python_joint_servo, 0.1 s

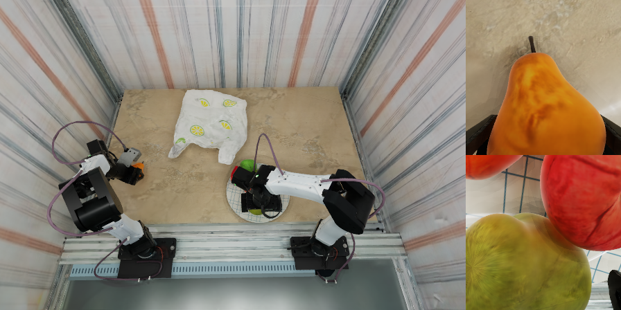R joints 57 90 54 -56 0 57, 131 -103 47, -3 -5 -100, 0 -100 5, 95. L joints 28 90 48 -35 20 51, 288 398 41, 35 -19 -92, -42 -91 3, 66. Camera -169 -7 965, 50 0 -87, -1 -100 -1
right.servo_j([0.996, 1.576, 0.940, -0.985, -0.001, 0.995])
right.gripper.move(0.095)
left.servo_j([0.490, 1.576, 0.844, -0.609, 0.347, 0.888])
left.gripper.move(0.066)

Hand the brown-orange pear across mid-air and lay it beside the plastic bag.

right.servo_j([0.999, 1.601, 0.941, -0.921, -0.006, 0.997])
left.servo_j([0.483, 1.577, 0.815, -0.543, 0.342, 0.881])
left.gripper.move(0.050)
